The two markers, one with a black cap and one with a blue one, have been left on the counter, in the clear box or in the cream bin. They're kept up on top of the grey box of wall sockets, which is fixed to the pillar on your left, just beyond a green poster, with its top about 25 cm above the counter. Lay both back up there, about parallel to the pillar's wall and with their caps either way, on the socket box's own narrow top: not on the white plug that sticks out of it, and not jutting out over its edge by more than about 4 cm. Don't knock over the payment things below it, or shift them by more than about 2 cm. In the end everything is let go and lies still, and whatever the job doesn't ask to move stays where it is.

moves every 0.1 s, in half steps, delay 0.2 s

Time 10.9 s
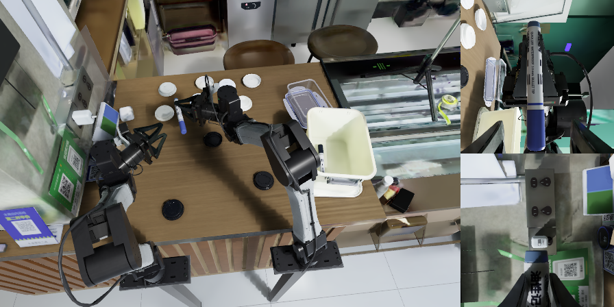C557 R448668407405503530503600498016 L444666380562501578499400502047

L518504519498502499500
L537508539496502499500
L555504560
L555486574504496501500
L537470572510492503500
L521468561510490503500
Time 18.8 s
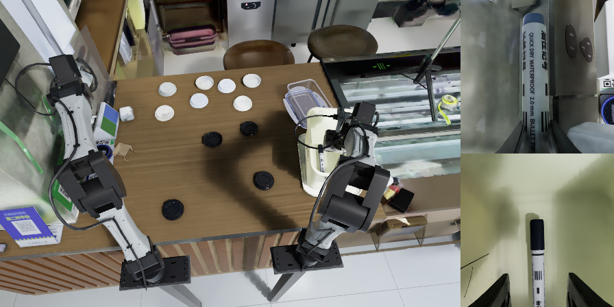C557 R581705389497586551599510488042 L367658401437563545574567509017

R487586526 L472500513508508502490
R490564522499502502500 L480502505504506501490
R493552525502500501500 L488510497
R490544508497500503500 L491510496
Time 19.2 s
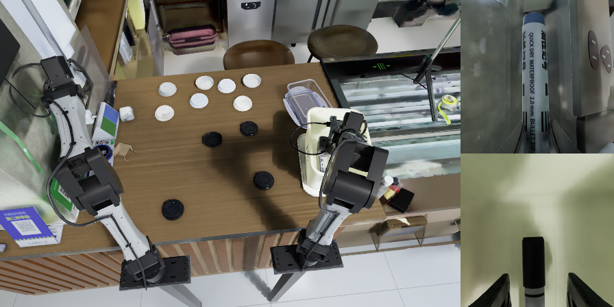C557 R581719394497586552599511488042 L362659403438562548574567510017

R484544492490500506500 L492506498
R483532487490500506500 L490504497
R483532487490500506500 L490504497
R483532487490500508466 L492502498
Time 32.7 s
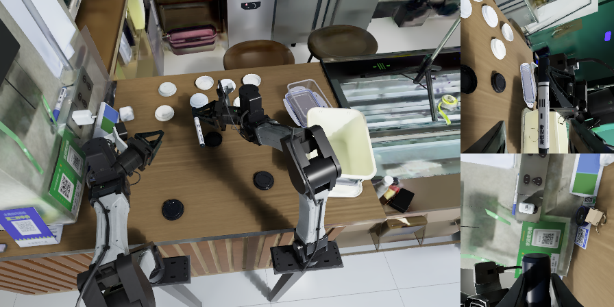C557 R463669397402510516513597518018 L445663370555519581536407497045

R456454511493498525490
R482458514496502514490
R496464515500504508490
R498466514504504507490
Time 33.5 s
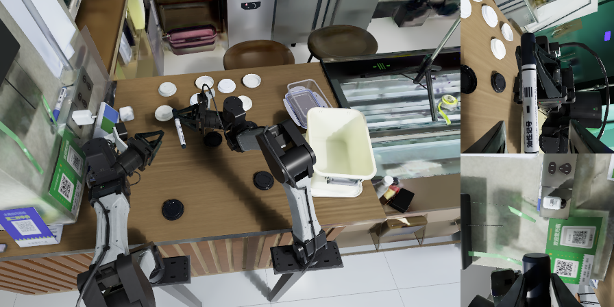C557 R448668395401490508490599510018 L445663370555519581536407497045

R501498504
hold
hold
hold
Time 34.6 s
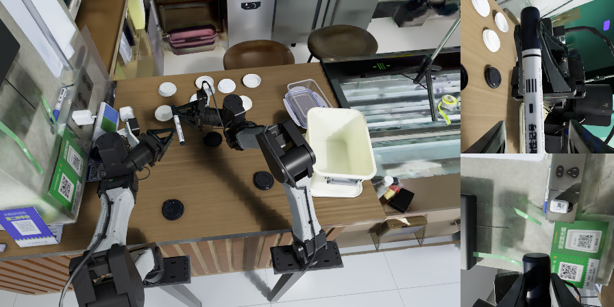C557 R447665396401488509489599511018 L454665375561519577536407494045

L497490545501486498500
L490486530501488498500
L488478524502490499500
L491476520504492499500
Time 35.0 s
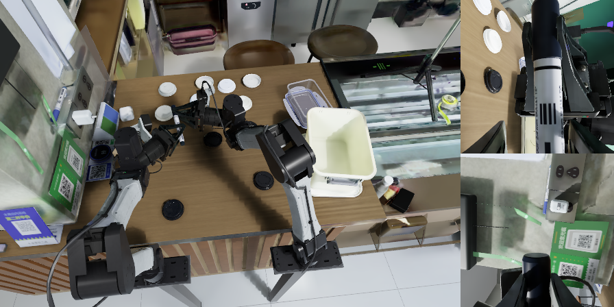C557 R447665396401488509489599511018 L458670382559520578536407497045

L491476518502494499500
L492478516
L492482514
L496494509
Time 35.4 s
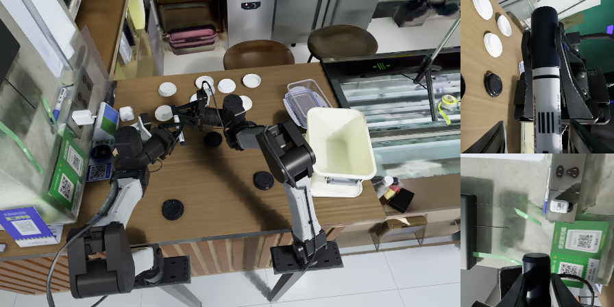C557 R447665396401488509489599511018 L457668383558520579536407497045

L497500505
hold
hold
hold
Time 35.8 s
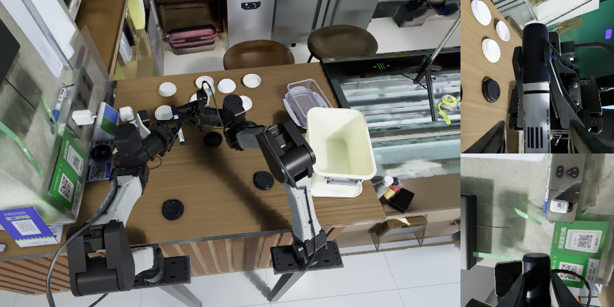C557 R447665396401488509489599511018 L457667384556519580536407497045

hold
hold
L501500498500500500463
L501500498500500500463
L500500500500500500483
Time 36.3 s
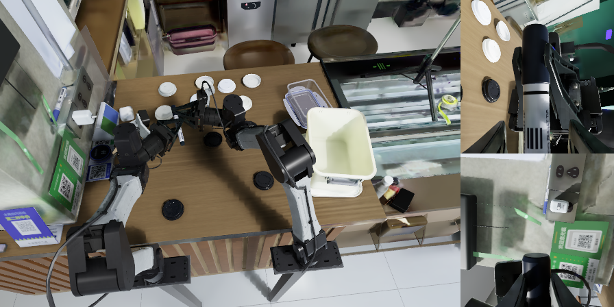C557 R447665396401488509489599511018 L457667385556519580536407497035

L501500498502500501493
L501500498502500501493
L501500498500500500492
hold
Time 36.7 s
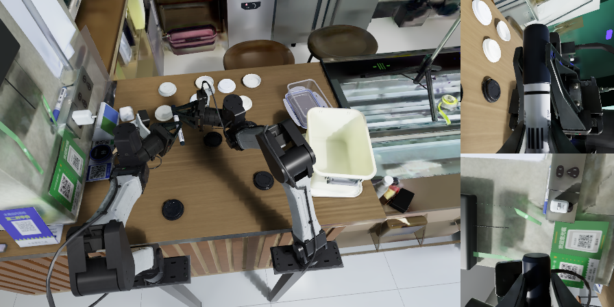C557 R447665396401488509489599511018 L457667385556519580536407497016

hold
R500500500500500500521
R500502500500500500521
R500502500500500500514
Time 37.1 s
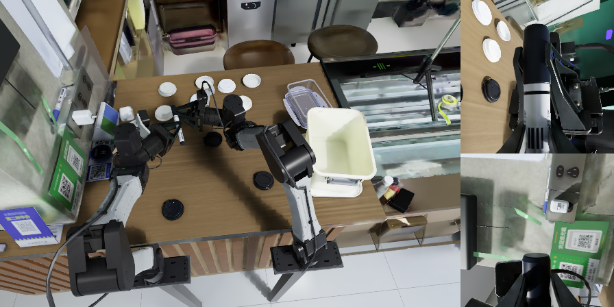C557 R447665396401488509489599511021 L457667385556519580536407497016

hold
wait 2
R525510498497500497500 L475476483510500509490
R552520497495500497500 L453452465519500515490
R591526491495500497500 L420444481513500545490
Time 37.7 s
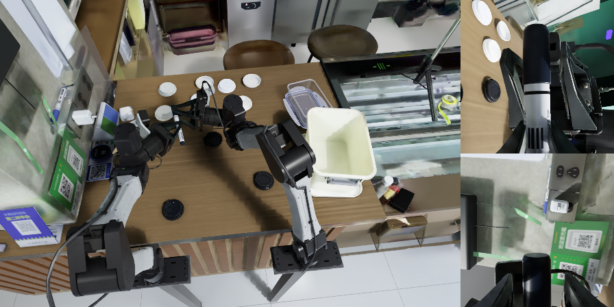C557 R447665396401488509489599511038 L457667384556520580536407498016

R622526485493498496500 L403450508504500571490
R610502475498496499500 L397456531499504591490
R583478468506494502500 L394468542496506602490
R542474466506492502500 L387484545490506607490
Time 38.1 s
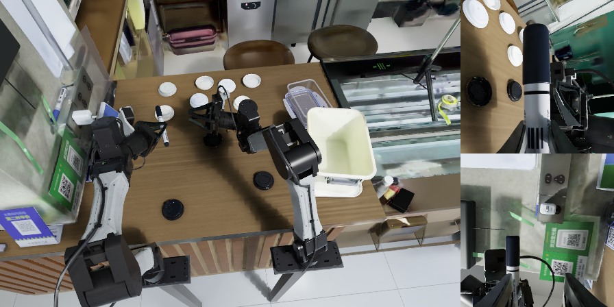C557 R459671398401489512490599509038 L446663381550532581548412505016

R519480468502492501500 L379490545487504610490
R509484473498494499500 L371492541486502610490
R506484477 L368492538482500609490
R506484477 L368496531476500607490
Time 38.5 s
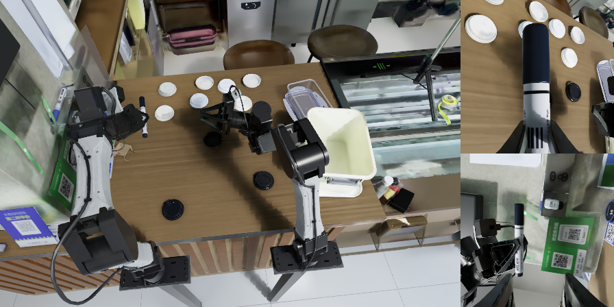C557 R468670397401487510489599512038 L430658386527563573585449512016

R506484479 L369498526470500606490
R506484485 L372498522466500607490
R503492490 L376494523464500606490
R501500496 L378492522465500602490
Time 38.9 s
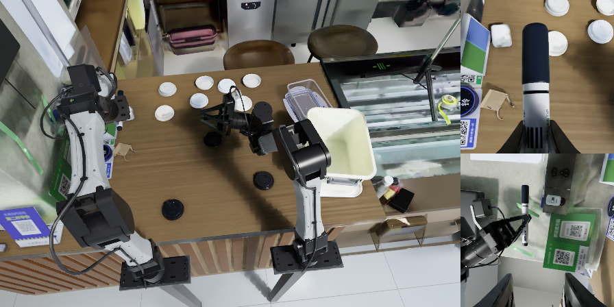C557 R469669394401487509488599512038 L411656391491576564599499515016

R500504500 L379490520463500600490
L399484521474498584490
L420480522480498567490
L451486512486498544490
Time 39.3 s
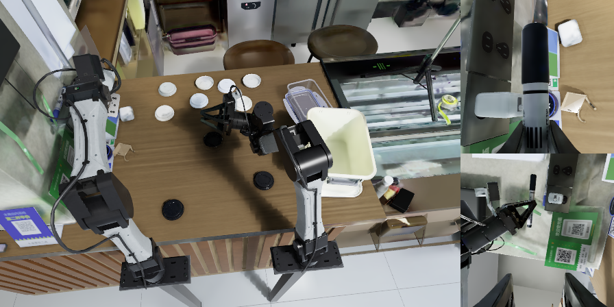C557 R469668394401487509488599512038 L394654395454571554587548511016

L472502505487500526490
L487510503489500511490
L493516504490500506490
L497518505493500504490
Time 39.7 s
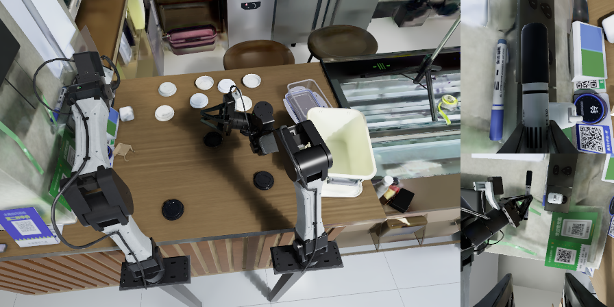C557 R469668394401487509488599511038 L387650397440561552575566510016

L497518505493500502490
L498516506
L499512504
L501506502
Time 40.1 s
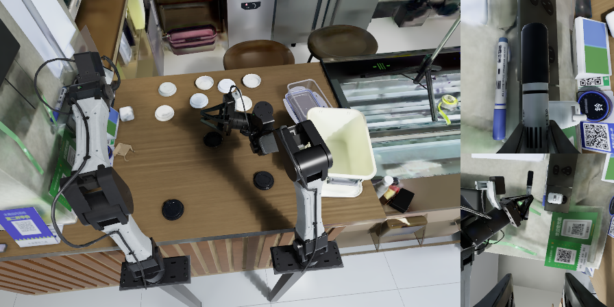C557 R469668394401487509488599511038 L386651397438561550573568508016

hold
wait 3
L471500509502500494490
L443500518504500491490
L410504526505502483490
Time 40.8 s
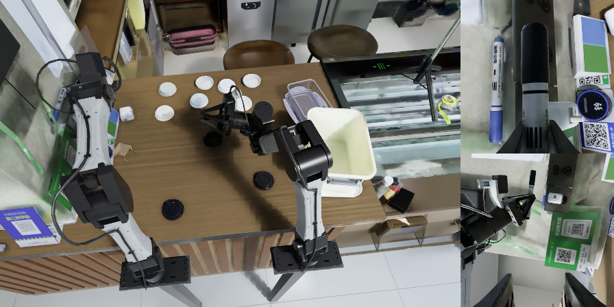C557 R469668394401487509488599511038 L386652398438561549573568507016

L391506523504502478490
L407514523503506480490
L432522523505508483490
L464526519503510488490
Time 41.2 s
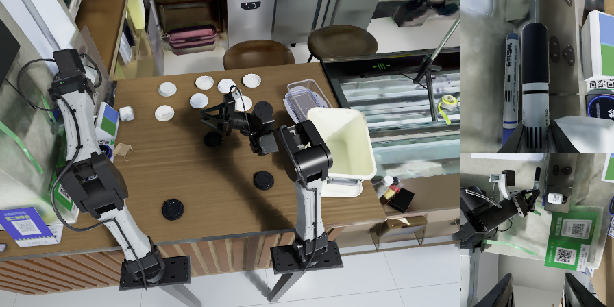C557 R469668394401487509488599511038 L374654401440565547577564509016

L477524517504510493490
L487508511507506496490
L491506502503504495490
L495512497500502494490
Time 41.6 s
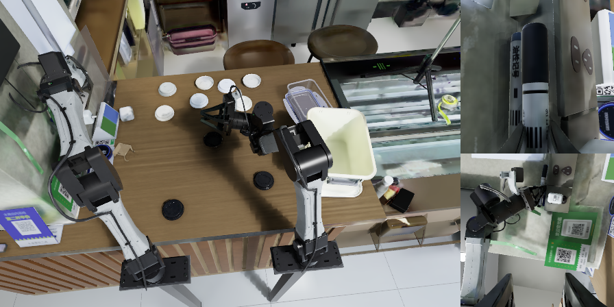C557 R469668394401487509488599511038 L365658404445567549580560508016

L493512494
L491512494
L491512494
L493512494
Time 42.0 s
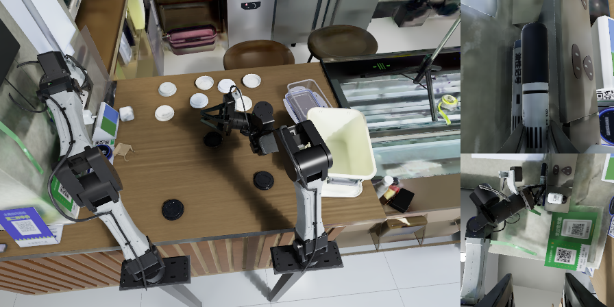C557 R469668394401487509488599511038 L365658405446567551580559508016

L499510498
L502510501
L500508500
L501506498
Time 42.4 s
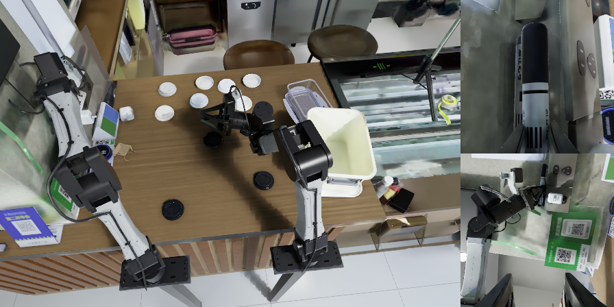C557 R469668394401487509488599511038 L364659404447567551581558508016

L501504498
hold
hold
hold
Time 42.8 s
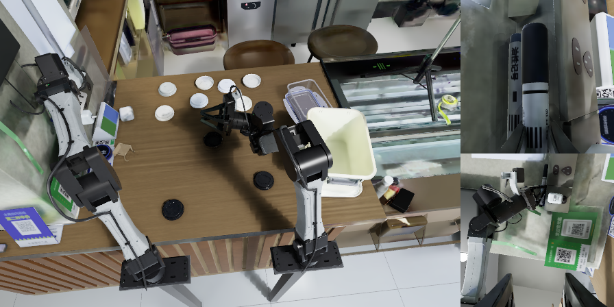C557 R469668394401487509488599511038 L364660404447568551582557507016

hold
L498496499
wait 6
L500496500501500502514
L500496500501500502512
L500498500502500501509
L504500499
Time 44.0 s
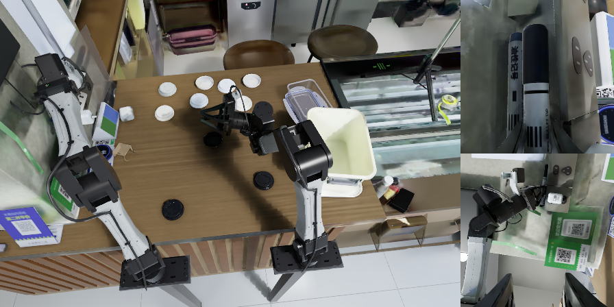C557 R469668394401487509488599511038 L364660404447568550581558508022

L504500501
L504500501
L518476496
L529452493
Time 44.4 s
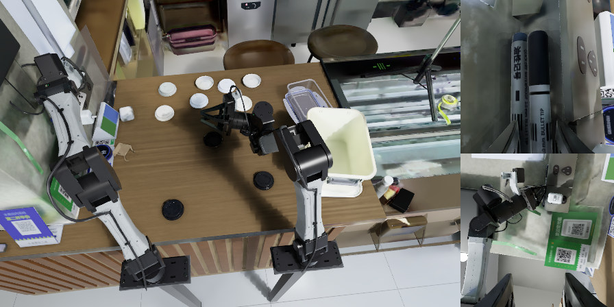C557 R469668394401487509488599511038 L363660404446568550581558508027

L567436482501502504511
L598424482505502512511
L610434483507502514513
L594448481507500514508
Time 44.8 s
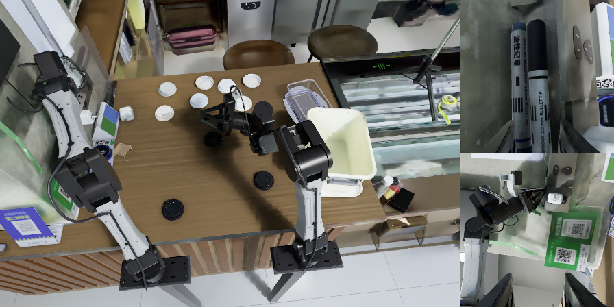C557 R469668394401487509488599511038 L365658401446570547581558507032

L541466480505492512500
L508476486504490507500
L496480491505490505500
L497480495507494506500
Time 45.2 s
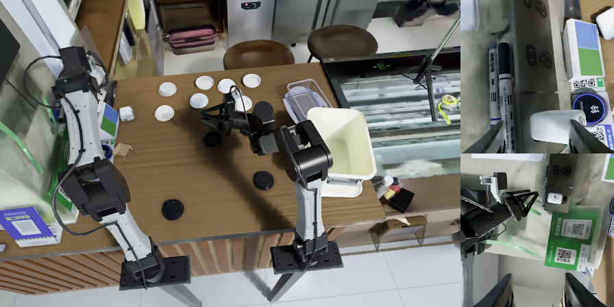C557 R469668394401487509488599511038 L382652400446567551579562502045

L499480496505494503500
L502478494505496503500
L501476496505496503500
L505478497505498503500
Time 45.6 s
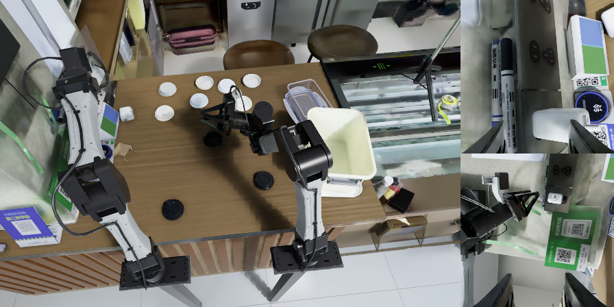C557 R469668394401487509488599511038 L381652399444567549578562504045

L504482499
L502486501
L499492502
L499494502
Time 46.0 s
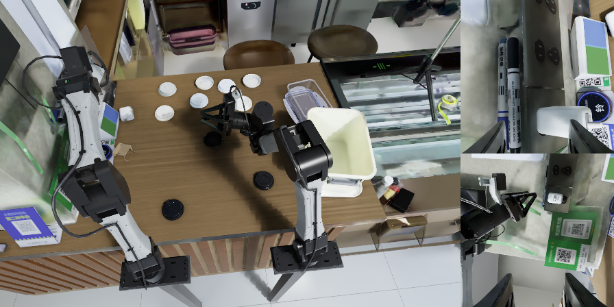C557 R469668394401487509488599511038 L381651399443565550577563506045

L499494502
L499496502
hold
hold
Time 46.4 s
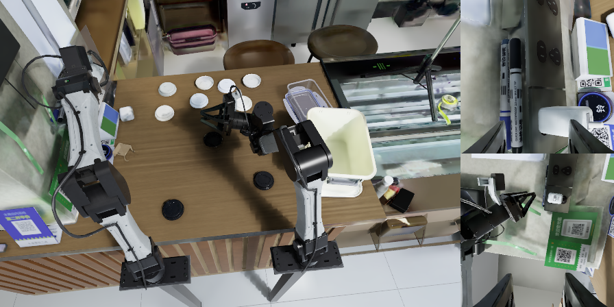C557 R469668394401487509488599511038 L381650399442565550577563507045

hold
hold
hold
hold
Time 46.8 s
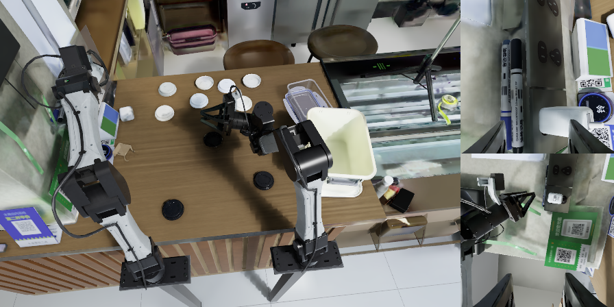C557 R469668394401487509488599511038 L381649399442565550577563507045

hold
hold
hold
hold
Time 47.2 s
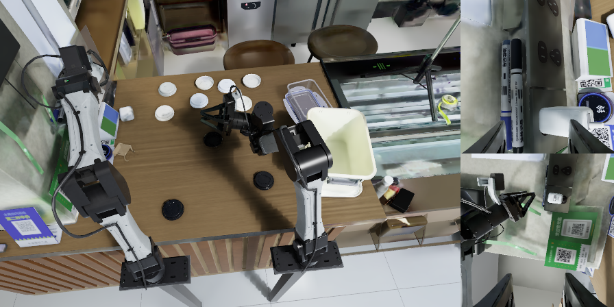C557 R469668394401487509488599511038 L381649399442564550577563507045

hold
hold
hold
hold
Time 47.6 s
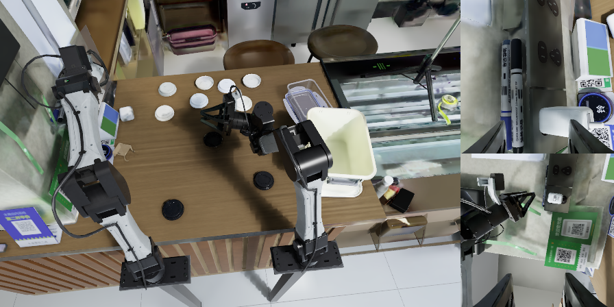C557 R469668394401487509488599511038 L381649399442564550577563507045

done
